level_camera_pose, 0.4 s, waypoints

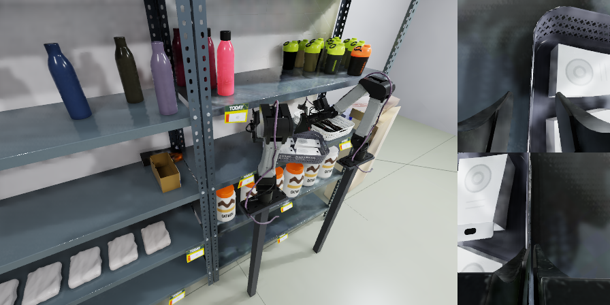R 403 642 1127, -92 40 0, 10 23 97, 4. L 186 609 1006, 20 42 89, 96 -27 -9, 45. Camera 699, 0 58 82, 100 0 0
R601660532408540500510523597004 L546652502520542589596473491045

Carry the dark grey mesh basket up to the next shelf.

R601660532408540500510523597000 L544647506516536592597476492044
